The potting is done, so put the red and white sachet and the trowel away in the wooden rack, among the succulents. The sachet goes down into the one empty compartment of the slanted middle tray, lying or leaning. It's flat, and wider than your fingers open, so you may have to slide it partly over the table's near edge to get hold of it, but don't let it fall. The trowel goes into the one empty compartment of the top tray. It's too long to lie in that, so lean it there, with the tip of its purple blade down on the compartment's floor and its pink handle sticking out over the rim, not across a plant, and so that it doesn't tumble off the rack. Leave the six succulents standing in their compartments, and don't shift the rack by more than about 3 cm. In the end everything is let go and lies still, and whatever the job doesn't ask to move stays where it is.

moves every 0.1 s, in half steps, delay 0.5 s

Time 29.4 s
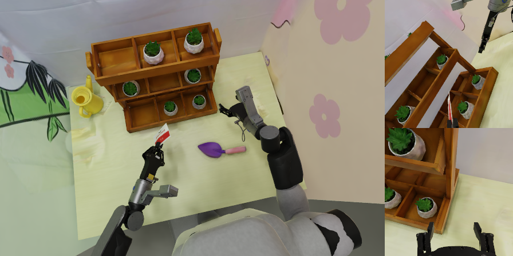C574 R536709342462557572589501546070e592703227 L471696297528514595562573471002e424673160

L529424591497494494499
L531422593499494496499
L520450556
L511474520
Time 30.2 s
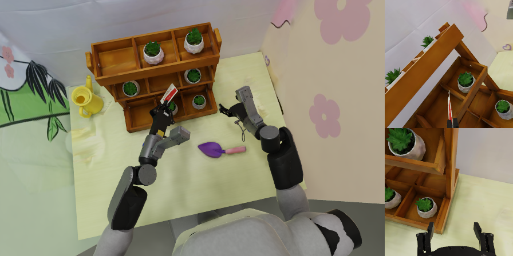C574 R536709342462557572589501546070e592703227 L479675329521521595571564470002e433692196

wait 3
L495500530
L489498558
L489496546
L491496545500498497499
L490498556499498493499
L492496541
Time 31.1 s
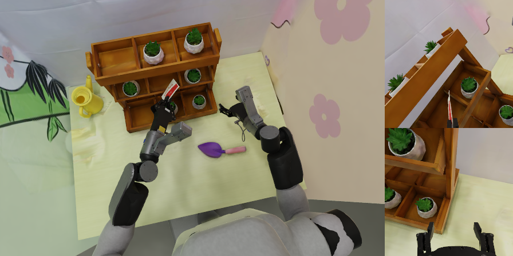C574 R536709342462557572589501546070e592703227 L480673331521521595571564470002e434693201

L494502525498496483499
L495508524494494470499
L492514521492492466499
L493514515494492465499
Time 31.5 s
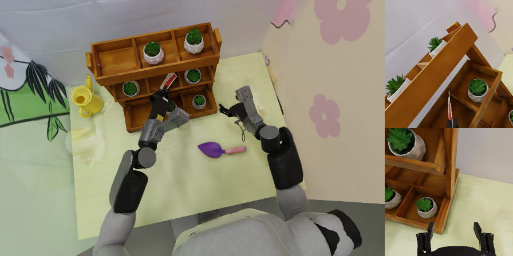C574 R536709342462557572589501546070e592703227 L478673341521521596572563471002e435692208

L494516511492492463499
L494516511491492464499
L493516513492490466499
L493514513494490465499
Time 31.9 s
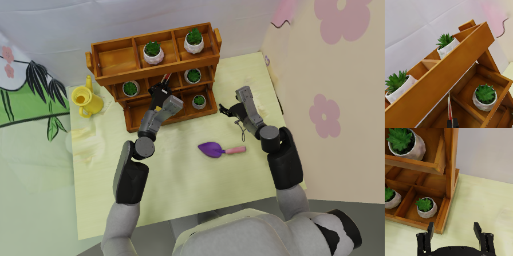C574 R536709342462557572589501546070e592703227 L477674347521521595581551471002e441694213

L496516510492492463499
L493516510491492464499
L493516510491492467499e524504505
L493514510494492470499e517502503
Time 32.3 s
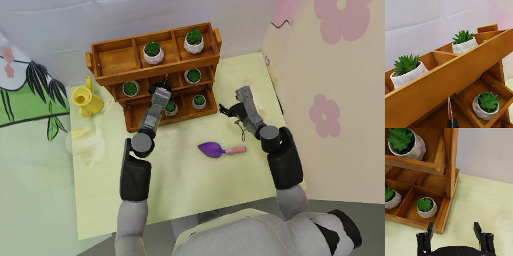C574 R536709342462557572589501546070e592703227 L476677350522521595592528473002e450697214

L494510508496494479499
L496510507495494477499
L494512508493492473499
L496512507495494477499e500500503
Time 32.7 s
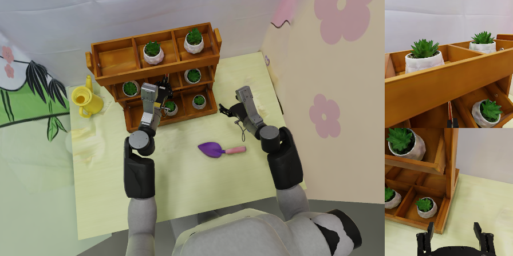C574 R536709342462557572589501546070e592703227 L476679352522521595597502478002e459700215

L497508503497498489499e483498500
L494504500
hold
hold
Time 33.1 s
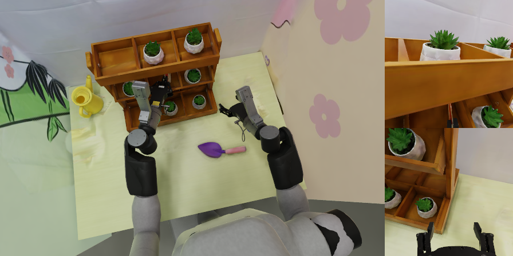C574 R536709342462557572589501546070e592703227 L475681354521520596597483482002e462700216

hold
L497500500500498500515
L497500500500498500515
L500498500500500500511
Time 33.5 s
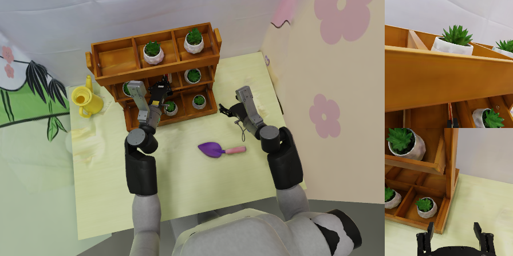C574 R536709342462557572589501546070e592703227 L475683355521520596596476484002e463700216

hold
hold
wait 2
L482498495
L463496491
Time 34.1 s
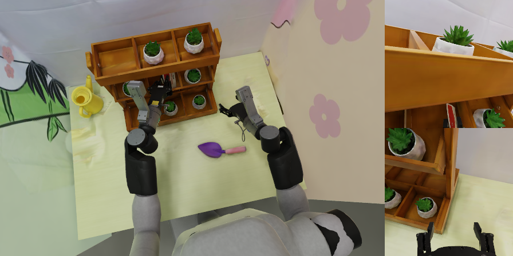C574 R536709342462557572589501546070e592703227 L474683355521521596596476484016e462700216

L458492476
L471488470e467500474
L482490473e468500475
L488494476
L495496477
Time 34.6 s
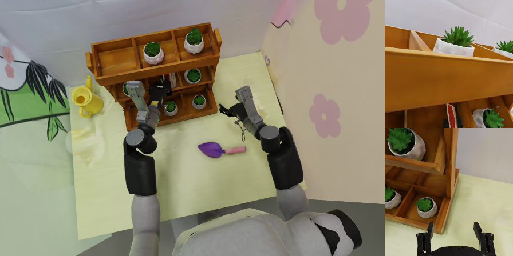C574 R536709342462557572589501546070e592703227 L473682354521520596596476484016e461700215

L493496481
L492498483
L492498486
L492498486
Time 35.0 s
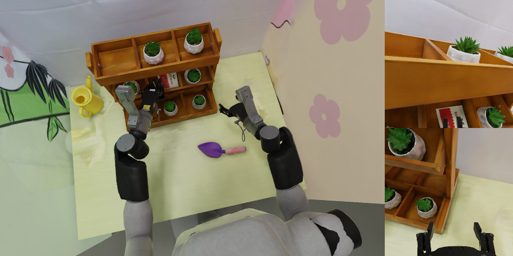C574 R536709342462557572589501546070e592703227 L468679349521520596596476484016e456700212

L495496486e485498487
L495498489e485498490
L497502494
L499504499
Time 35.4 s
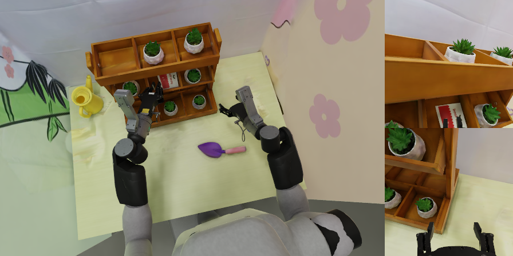C574 R536709342462557572589501546070e592703227 L468678345521520596596476484016e456700209

L497504500
L497502500
hold
hold
